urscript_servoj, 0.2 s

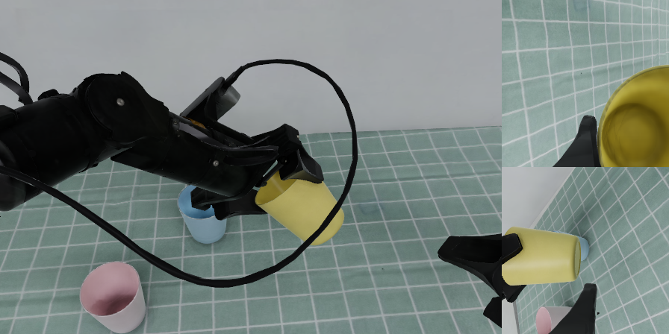R joints 7 39 -28 38 38 20, 211 -195 211, 67 45 -59, -27 -60 -76, 87. L joints -29 97 -77 -43 44 -12, 331 -24 213, 23 -70 -68, -4 -70 71, 74. Camera 29 6 575, 68 2 -74, -1 -100 -3
servoj([0.1171, 0.6722, -0.4802, 0.6601, 0.6627, 0.3576]) # right
rq_move(34) # right
servoj([-0.5086, 1.7007, -1.3414, -0.7561, 0.7640, -0.2020]) # left
rq_move(68) # left

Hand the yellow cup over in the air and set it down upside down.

servoj([0.1140, 0.8006, -0.5758, 0.8116, 0.7165, 0.3970]) # right
rq_move(36) # right
servoj([-0.4502, 1.6480, -1.2687, -0.9129, 0.7910, -0.2461]) # left
rq_move(85) # left
